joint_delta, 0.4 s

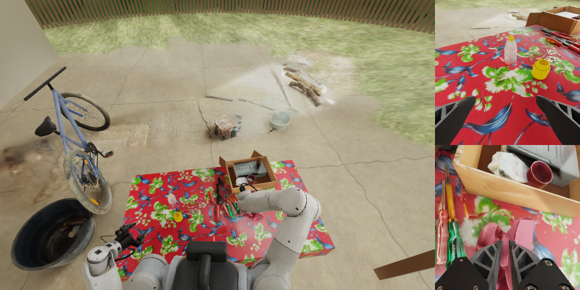R joints -144 64 114 -111 138 11 -37, 465 -200 94, 48 -12 -87, 31 -90 30, 9. L joints 130 -74 -151 -121 -9 30 -72, 256 407 129, 76 -32 -57, -38 -92 1, 82. Camera -87 -47 1186, 68 4 -73, 5 -100 -1

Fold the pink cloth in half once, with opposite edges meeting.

R465532514501512475467491
